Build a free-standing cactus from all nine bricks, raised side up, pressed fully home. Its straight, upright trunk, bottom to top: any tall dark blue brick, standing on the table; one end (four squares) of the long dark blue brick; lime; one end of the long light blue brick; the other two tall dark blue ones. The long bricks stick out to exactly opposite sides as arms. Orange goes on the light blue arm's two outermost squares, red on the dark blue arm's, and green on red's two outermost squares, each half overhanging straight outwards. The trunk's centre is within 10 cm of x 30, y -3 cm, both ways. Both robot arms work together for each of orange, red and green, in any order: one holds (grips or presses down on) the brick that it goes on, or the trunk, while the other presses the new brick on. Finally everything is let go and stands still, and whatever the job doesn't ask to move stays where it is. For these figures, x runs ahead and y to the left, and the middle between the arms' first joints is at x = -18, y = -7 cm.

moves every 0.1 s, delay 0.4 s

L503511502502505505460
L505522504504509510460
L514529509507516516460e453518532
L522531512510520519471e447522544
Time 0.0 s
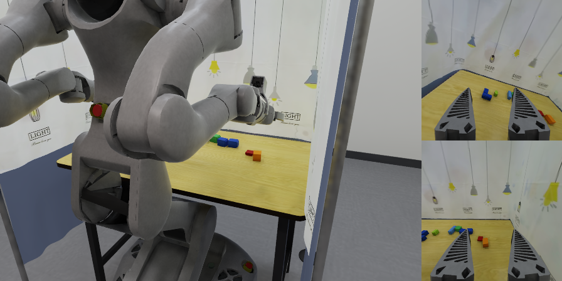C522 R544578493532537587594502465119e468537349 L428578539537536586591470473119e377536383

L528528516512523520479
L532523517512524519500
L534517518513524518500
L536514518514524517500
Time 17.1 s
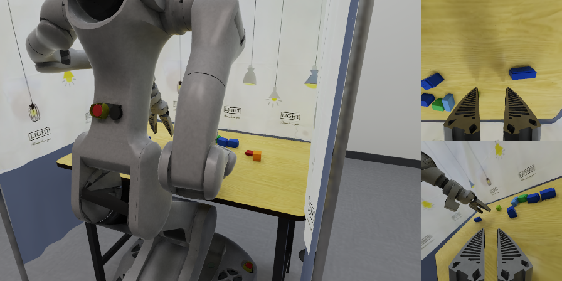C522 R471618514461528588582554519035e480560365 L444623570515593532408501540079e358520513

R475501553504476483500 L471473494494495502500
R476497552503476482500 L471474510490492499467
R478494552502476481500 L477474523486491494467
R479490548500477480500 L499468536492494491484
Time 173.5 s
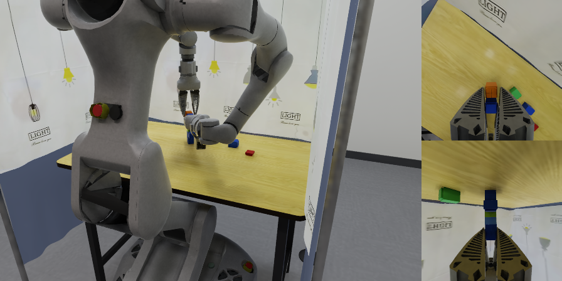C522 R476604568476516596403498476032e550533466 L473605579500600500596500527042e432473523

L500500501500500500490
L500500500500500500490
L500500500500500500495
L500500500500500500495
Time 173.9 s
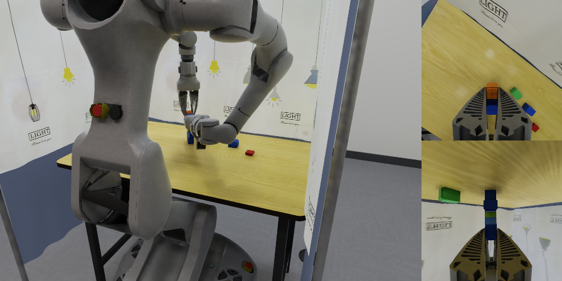C522 R476604568476516596403498476032e550533466 L473605579500600500596500527030e433473522

L500500501500500500495
L500500501500500500505
L500501501
L499501501
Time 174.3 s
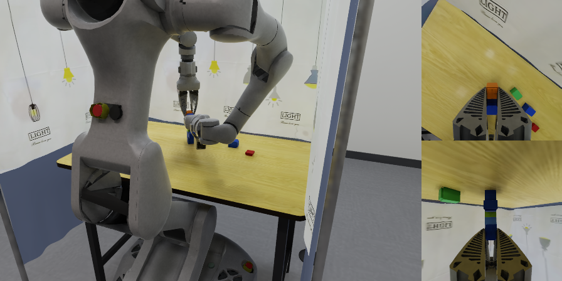C522 R476604568476516596403498476032e550533466 L473605579500600500596500527029e433473522

L499500501
L499501501
hold
hold
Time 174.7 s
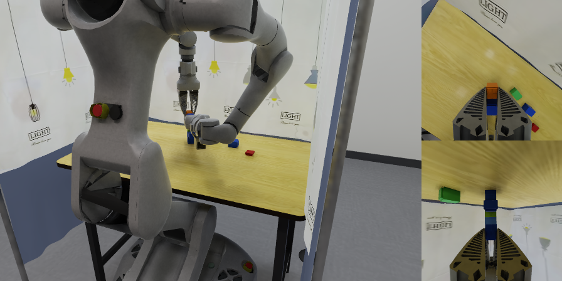C522 R476604568476516596403498476032e550533466 L473605580500600500596500527029e433474522

hold
hold
hold
hold
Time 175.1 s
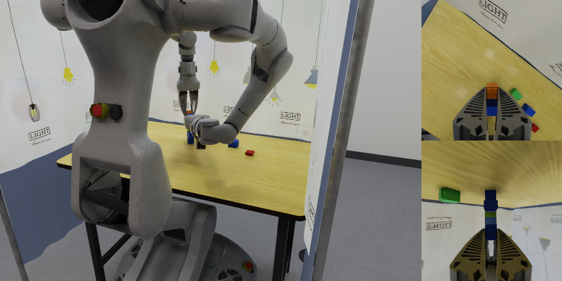C522 R476604568476516596403498476032e550533466 L473605580500600500596500527029e433474522

hold
L500501500
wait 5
R500500500 L500500500500500500517
L500500500500500500517
L500500500500500500511
hold
L500485500
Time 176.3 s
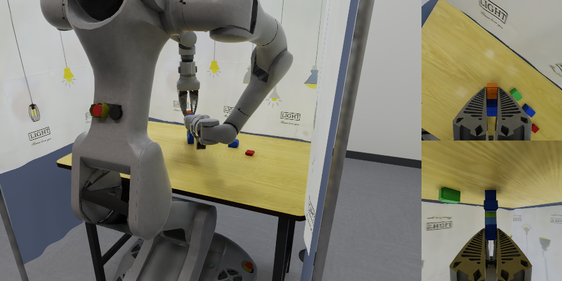C522 R476604568476516596403498476032e550533466 L473605580500600500596500527032e433474522

L500470500
R500500500500500500514 L499460495495497492500
R500500500500500500514 L496459488490494484500
R500500500500500500514e504503494 L491467483486492478516
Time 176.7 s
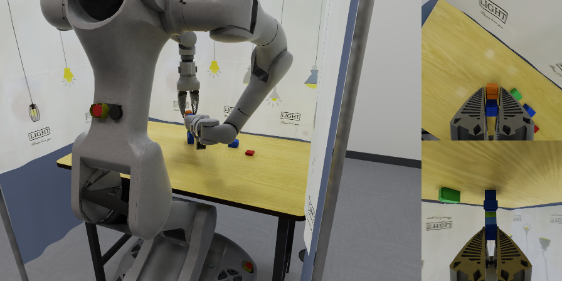C522 R476604568476516596403498476032e550533466 L472605580499600500596501527044e432473523

Re504504494 L492474479485491474516
R500485500 L490477476485490472509
R498470501 L491475473485490472500
R506457509502497492500 L492475474487492475500
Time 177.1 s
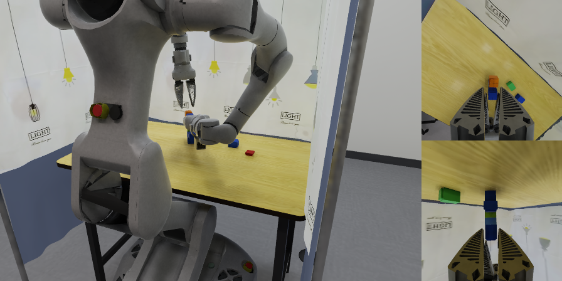C522 R476605568476516596403498476042e551533466 L471592576513599491594490532047e421467524

R513454515503494484500e522446505 L493478476489493479500
R519461523503491477500e520441503 L495483481492495485500
R522473526503488473500 L496486485495497489500
R524488526501486472500 L499490493498499493500e479507496
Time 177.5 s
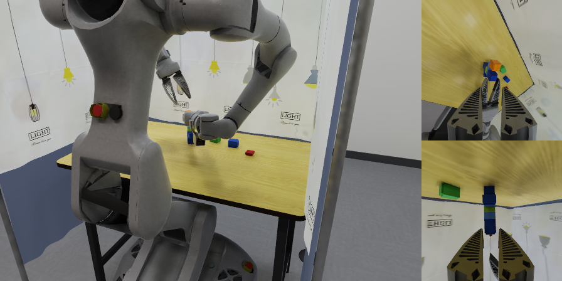C522 R476599567475518595403499475045e553527466 L468583566549584476581466548058e397468527

R524496526498486473500 L500495498e487505498
R530507523495486474500
R535514520492486475500e503467495 L499502498
R544521514488487478500e505476493
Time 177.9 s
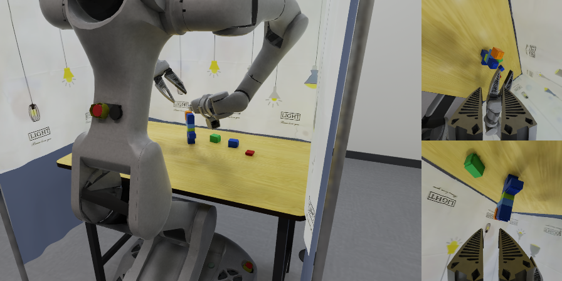C522 R481590573467525591413528460045e559506468 L466577559565570471571457556058e384471526

R550524509485489480500
R554524501483491483500
R552522495481492485500
R551518487479494489500e502498498
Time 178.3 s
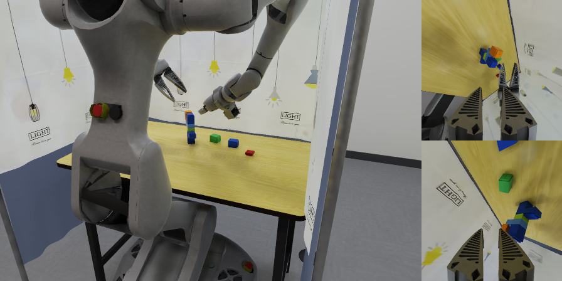C522 R492597579461548578438549439045e559490469 L466576559566569471570456556058e381472526

R549515481478496491500e503506498
R547512471476497494500
R541512462474498496500
R524513465477499499500
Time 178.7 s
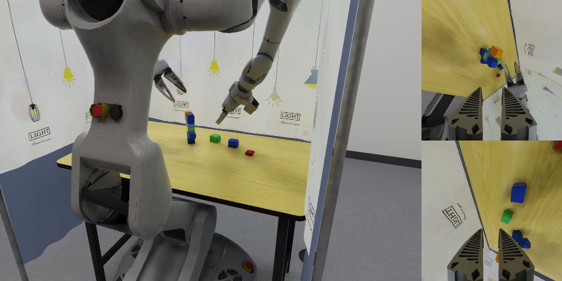C522 R511609576464575556459541419045e558484469 L466577558566569471570456556058e381473526

R513518467480500501500
R502519480488500502500e496529506
R496516495496501501500e499523502
R498511498
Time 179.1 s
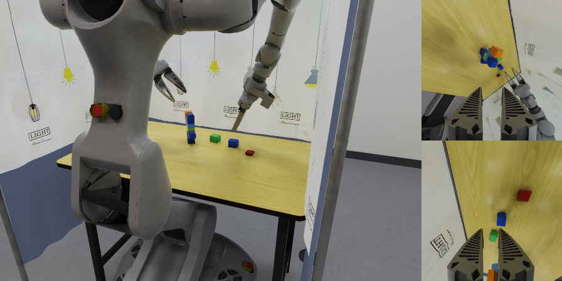C522 R528614562468592525466513407045e557487470 L466577558566569471570456556058e381473526

R501505498
hold
hold
hold
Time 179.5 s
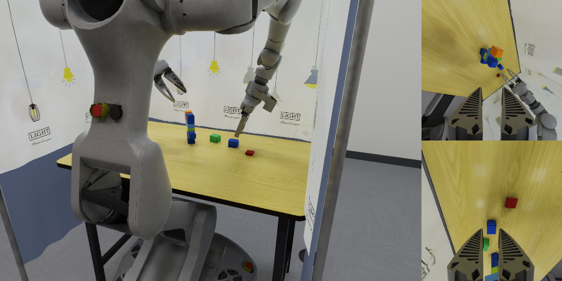C522 R529620556467594511467500406045e555495473 L466577558566569471570456556058e381472526

R498507501
R496514501
R494518501
R493518501
R493515501
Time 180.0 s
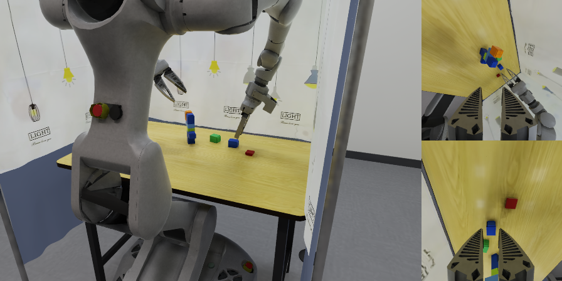C522 R529621556467594511466499406045e555497473 L466577558566569471570456556058e381472526

R494512501
R496506501500500500460
R498502500500500500460
R499500500500500501470
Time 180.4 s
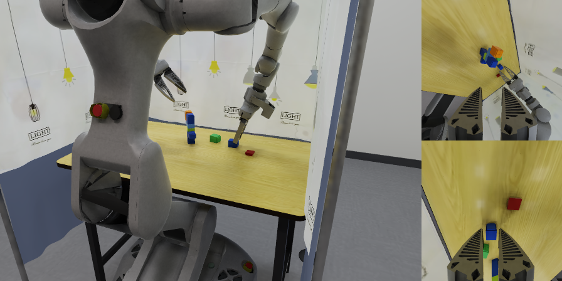C522 R527627556468594511466499406045e554501474 L466577558566569471570456556058e381472526

R499500500500500501470
R498500500500500500470
hold
hold
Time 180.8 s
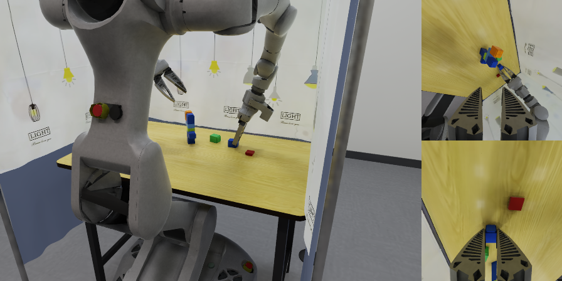C522 R526629557468594511466499406032e553503475 L466577558566569471570456556058e381472526

hold
hold
R499486499
R499471499
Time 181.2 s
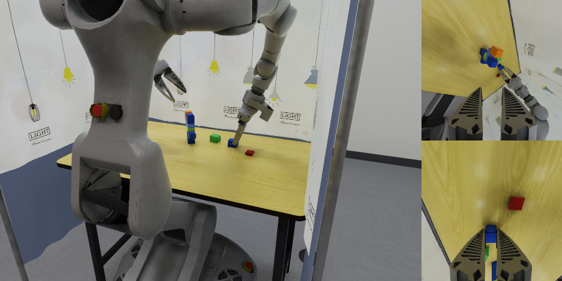C522 R526629557468594511465500406032e553503474 L466577558566569471570456556058e381472526

R486470498500499504490
R471477494499498508490
R453488489499497512490
R445493488499497513490
R441496485498497514490
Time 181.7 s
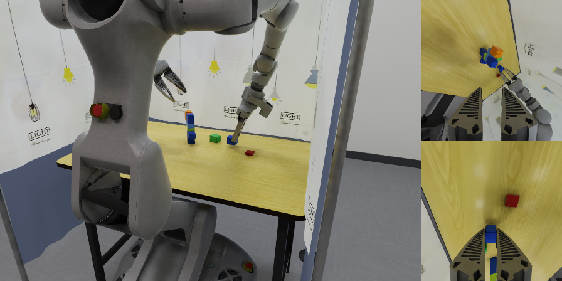C522 R525625556468594511466499406032e554499474 L466577558566569471570456556058e381472526

R440498483498497515490
R441496482498497515490
R441493481497497515490
R441490482498497515490
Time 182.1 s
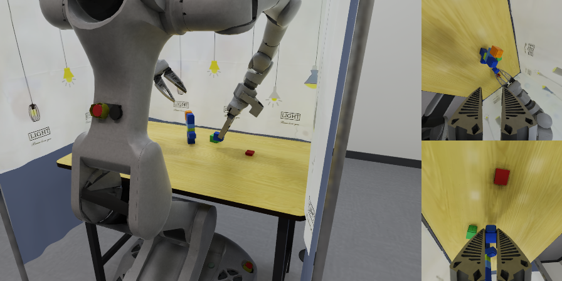C522 R507620551453588507471492405031e555498473 L466577558566569471570456556058e381472526

R441488482498497515490
R442484483498498516490
R444482483498498516490
R445479482498498517490
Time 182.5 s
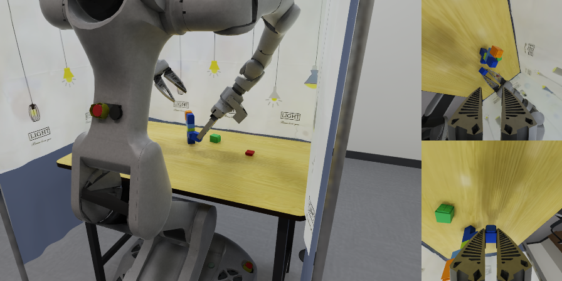C522 R487618546439579503477486404031e554502474 L466577558566569471570456556058e381472526

R446477483498499517490
R447473484498500517490
R449470486498500517490
R451466488498500517490e498522495
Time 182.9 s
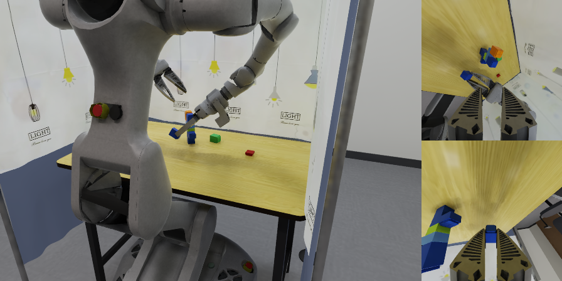C522 R461611538422562499485479403031e553509474 L466577558566569471570456556058e381472526

R452464488498501518490e498524494
R457464487498501518490
R459460489498502518490
R462455493498503518490
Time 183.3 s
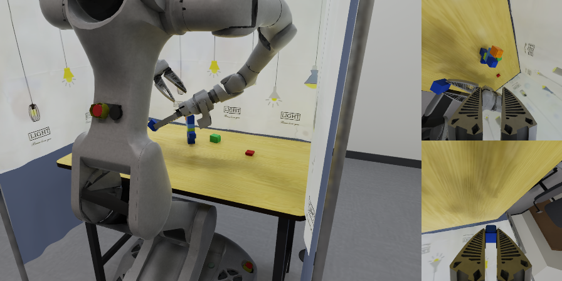C522 R440600533410543497491474404031e552515473 L466577558566569471570456556058e381472526

R464452495497503519490
R468449498497504520490
R471448498497504520490
R476445501497505520490
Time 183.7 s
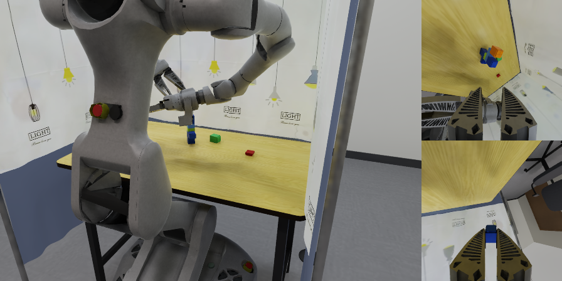C522 R423584529402520498496471404031e550524471 L466577558566569471570456556058e381472526

R480443504496506520490e492528489
R487442507495507521490e492529486
R494448508494507521490
R501446515493509521490
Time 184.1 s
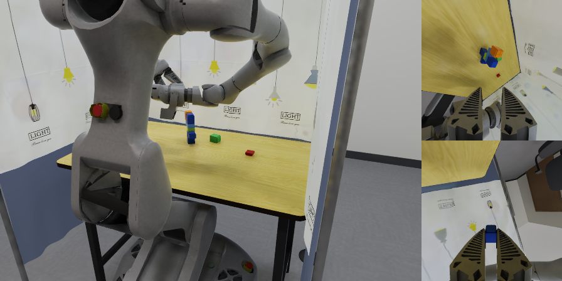C522 R410563528400493503499467406031e547531469 L466577558566569471570456556058e381472526

R505444518493509521490
R513447521493510521490
R518449524492511521490e486525486
R525454526490511521490e486526484
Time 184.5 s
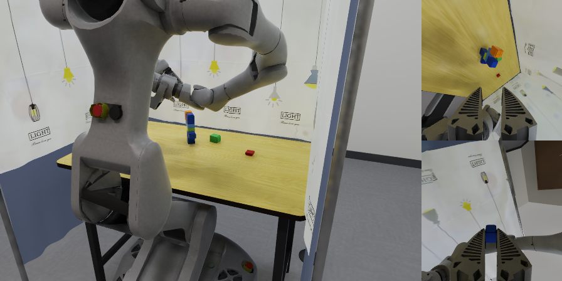C522 R405540532407466514500461408031e544541466 L466577558566569471570456556058e381472526

R530461528489510522490
R537469531488511521490
R540472532488511520490
R545480533487511520490
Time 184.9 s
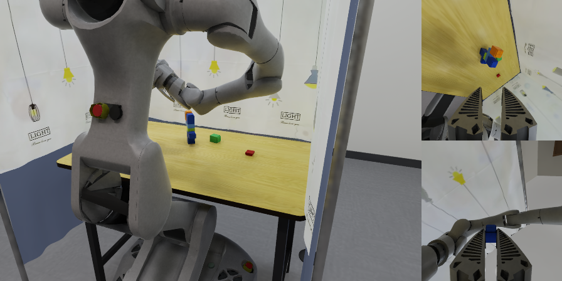C522 R411517541424443531500452412031e539549462 L466577558566569471570456556058e381472526

R548486533486511520490
R549496532485510519490
R551501532485510519490
R552510530485509519490e483518482
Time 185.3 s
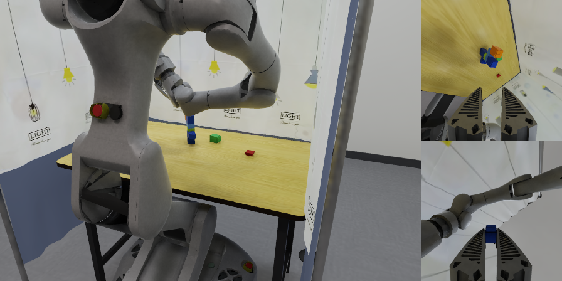C522 R423505552445432548502441419031e535556457 L466577558566569471570456556058e381472526

R551516528484509518490e482517482
R549527526483508518490
R548530523483507518490
R545537520483506518490
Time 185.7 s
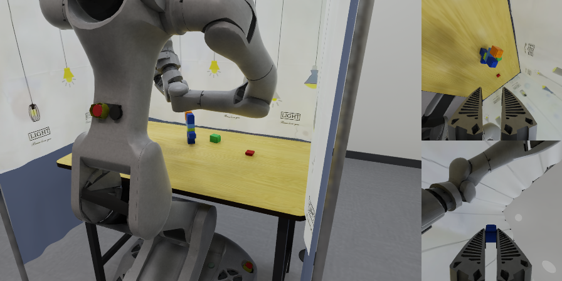C522 R446501568475433570510426433031e529562452 L466577558566569471570456556058e381472526

R543539517483506518490
R525527510489503511490
R508510502496501504490
R502503500
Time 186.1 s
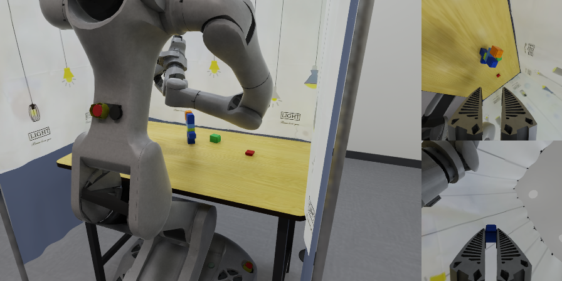C522 R465510578499448585524417450031e523568446 L466577558566569471570456556058e381472526

R502502501
R502502501
R502502501
R502502501
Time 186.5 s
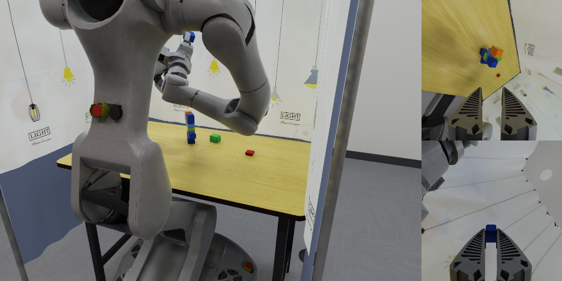C522 R473518581508459591533415459031e520570443 L466577558566569471570456556058e381472526

R502501500
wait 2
R515519505493501507490
R529538509486503514490
R530550507484503518490
R525553504483502519490
R519557499483500520490
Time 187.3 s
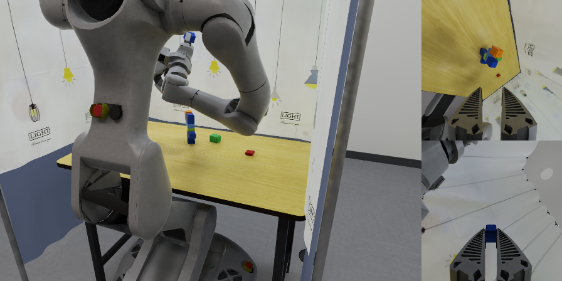C522 R475520582509461592534415460031e519570442 L466577558566569471570456556058e381472526

R515557496483499520490e480510477
R508560492483498521490e477509475
R502560489484498523490
R493558485485496525490
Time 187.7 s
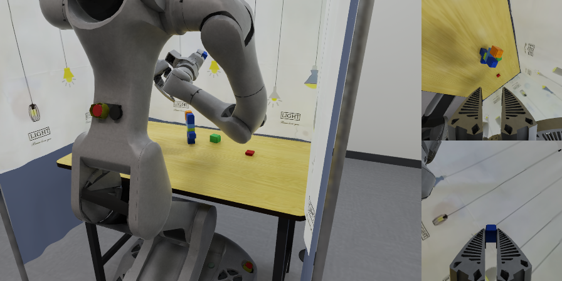C522 R487539585519486597554419478031e514573437 L466577558566569471570456556058e381472526

R488555482485495526490
R480546478487493528490
R476538476489492529490
R470525475493491529490
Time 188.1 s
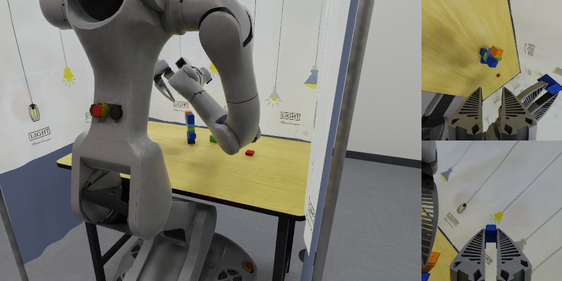C522 R492560583518512598574433495031e508576429 L466577558566569471570456556058e381472526

R467516475495491529490
R474515481498493522490
R482517488500495515490
R490518494501497507490
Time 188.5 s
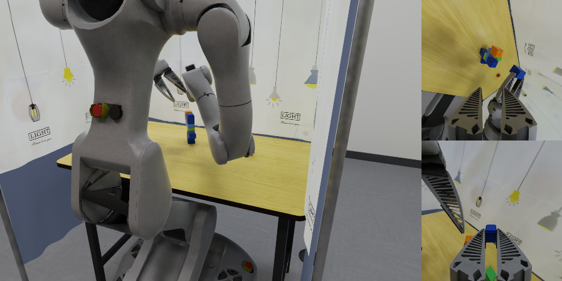C522 R485581575496536593595472514031e501578419 L466577558566569471570456556058e381472526

R497517497
R499510499
R500504500
hold
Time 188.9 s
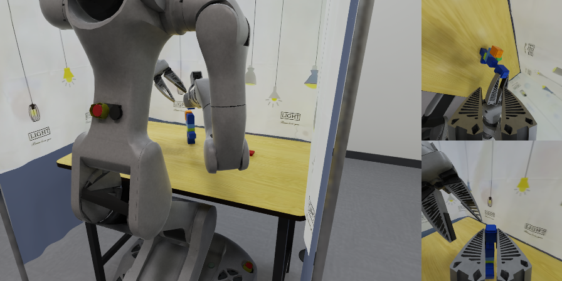C522 R476586568478534591597500523031e497578410 L466577558566569471570456556058e381472526

hold
R500502499
R500504498499499501490
R500505498
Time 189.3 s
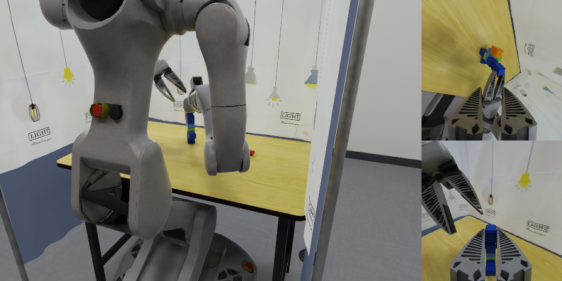C522 R476590568478534591597500524031e497578408 L466577558566569471570456556058e381472526

R500504500
R500503500
R500502500
hold
R500502500
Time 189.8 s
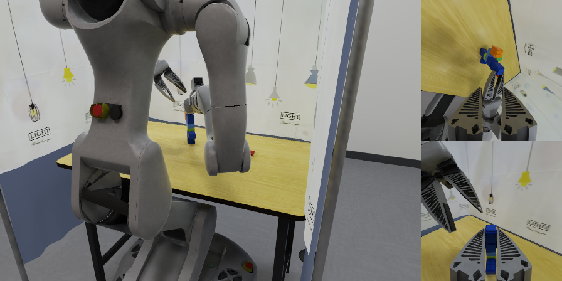C522 R476591567477534591597501525031e497578408 L466577558566569471570456556058e381472526

hold
hold
hold
hold
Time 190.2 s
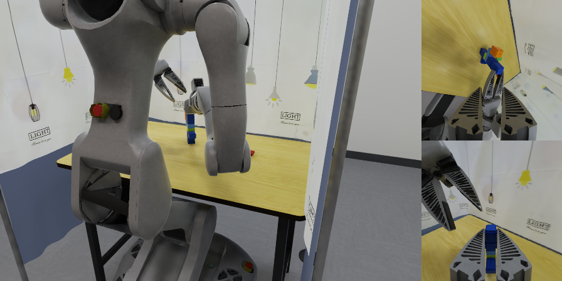C522 R476592567476535591597501525031e497578408 L466577558566569471570456556058e381472526

hold
hold
R500502500
R500502500
R500502500
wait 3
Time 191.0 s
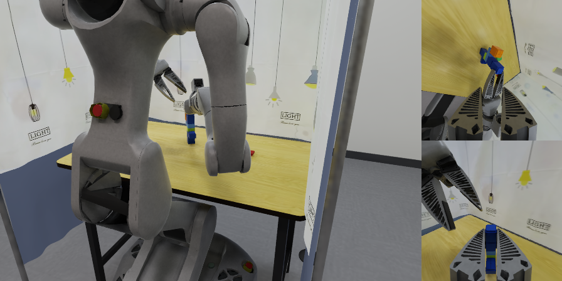C522 R476592567476534591597501525031e497578407 L466577558566569471570456556058e381472526

hold
R500501500
hold
R499502500
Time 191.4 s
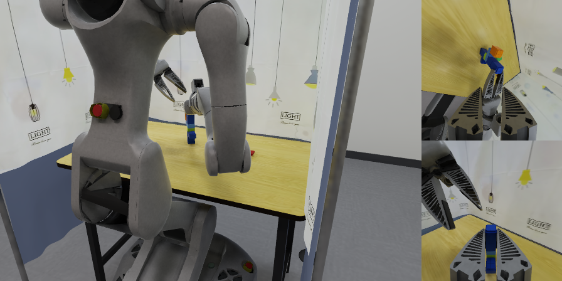C522 R476592567476535591597501525031e497578407 L466577558566569471570456556058e381472526

R499502500
R500502500
hold
hold
hold
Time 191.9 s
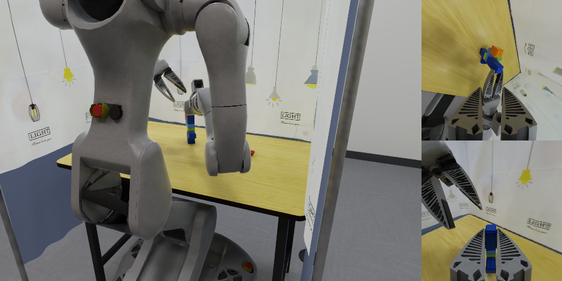C522 R476593568476534591597501525031e497578407 L466577558566569471570456556058e381472526

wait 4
R500501500
R500500500
hold
hold
R500500500500500500515
R500500500500500500515
R500500500500500500514
R500497501
R500497501
R500497501
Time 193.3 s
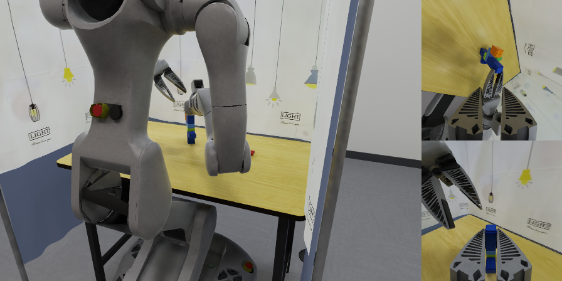C522 R476593568476534591597501525031e497578407 L466577558566569471570456556058e381472526

R500497501
R500497501
R500498501
R503493487
R507489474
R500501457497499507500 L510506497499500502488
R491512447494499514500 L521512493498500504488
R484520442492499520500 L537521490497499507493
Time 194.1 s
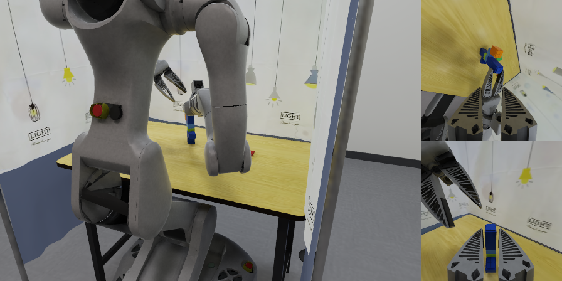C522 R476592567476534591597501525044e497578406 L466577558566569471570456556058e382472526

R480522441491500524500 L546527489497498509500
R482522443489502527500 L550530488497497510500
R484521444488504529500 L549532489497495510500
R488519449488506530500 L549533489498494511500e543505502
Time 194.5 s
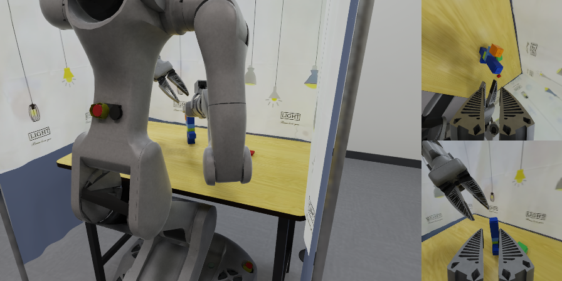C522 R476592551471534589596515525044e495576393 L471579557564571471572460557046e386472527

R491517452488507530500 L548534489499493511500
R497515457487508529500 L547535489499491511500
R500514460487509529500 L546536488499490512500
R502512464487511528500 L546534486499487513500
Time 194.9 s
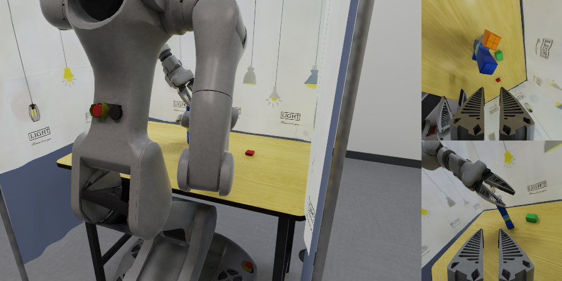C522 R470598530461533586583553518044e484568376 L491590555556578472572471563046e403472528

R504513465487511528500 L545535483499485514500
R507512468487511528500e480485500 L543534477498484515500
R508511470487512528500e485489502 L542534472498482515500
R509511472488511528500 L534534472498485511500
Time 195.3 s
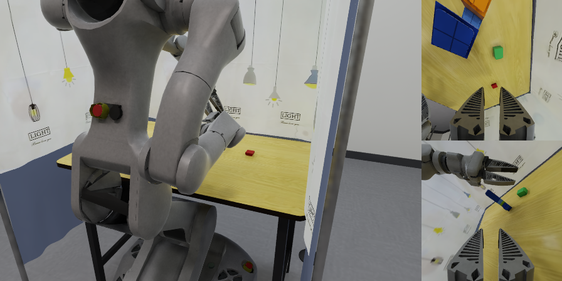C522 R470602514458530586556583498044e471559370 L510602551547585478566483573046e421474526

R510509473489511528500 L527535474497488508500
R509503479491511527500e488496512 L516528485498494504500
R509498484493511526500e496497502 L509521489
R513501481493510526500 L502511495
